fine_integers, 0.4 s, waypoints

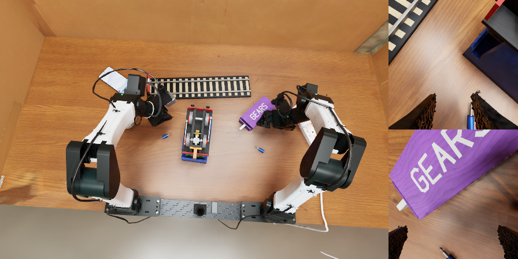R 339 -262 57, 6 43 -90, 9 -90 -43, 85. L 347 147 101, 20 -53 -82, -81 -57 16, 33. Camera 28 31 901, 31 1 -95, 5 -100 1
33889,-26234,5748,-26913,-1028,-1037,8452,34663,14711,10051,23943,-11690,6096,3251

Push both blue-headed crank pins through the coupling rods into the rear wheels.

31700,-26975,6517,-26263,-4135,-2783,8504,31296,16327,9754,22404,-12456,8691,3400
